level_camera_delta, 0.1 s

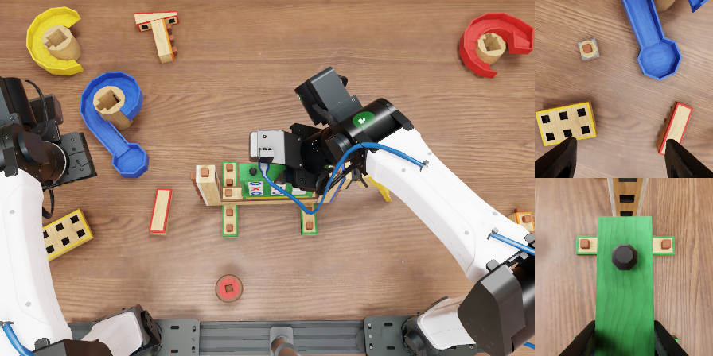R 34 727 245, -50 87 0, -3 -1 100, 30. L -306 690 243, -9 95 30, 95 -1 32, 53. Camera 910, 2 95 31, 100 -2 0

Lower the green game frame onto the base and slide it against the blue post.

R500507500500499500470 L500500500500500500501
